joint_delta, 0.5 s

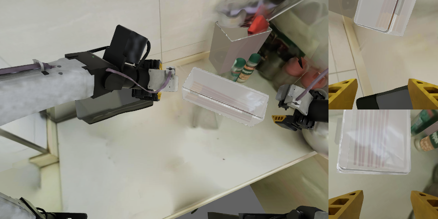R joints -24 85 49 -32 -34 -90, 322 -351 86, 51 39 -76, 84 -39 37, 57. L joints -33 104 74 -18 9 65, 394 22 119, 47 -48 -74, -83 5 -56, 61. Camera 55 -6 546, 49 2 -87, 1 -100 -1

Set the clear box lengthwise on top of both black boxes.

R499495482525496507499 L505692775375622643484
